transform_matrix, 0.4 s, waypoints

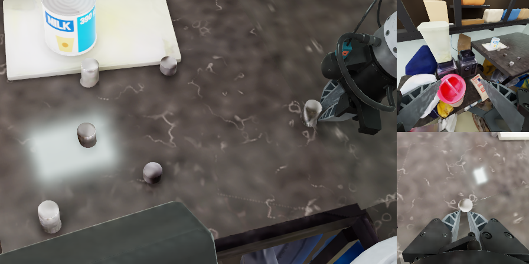R 360 -435 22, 21 23 -95, 94 -33 12, 13. L 255 393 204, 75 -33 -58, -40 -91 0, 83. Camera -3 6 692, 47 -32 -82, -38 -92 13
right matrix: 0.283 0.937 0.205 0.360 0.916 -0.328 0.232 -0.435 0.285 0.122 -0.951 0.022; gripper: 0.013
left matrix: 0.528 -0.404 0.747 0.255 -0.235 -0.915 -0.329 0.393 0.816 -0.001 -0.578 0.204; gripper: 0.083

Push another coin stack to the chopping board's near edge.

right matrix: 0.283 0.938 0.200 0.366 0.918 -0.325 0.228 -0.410 0.279 0.119 -0.953 0.021; gripper: 0.012
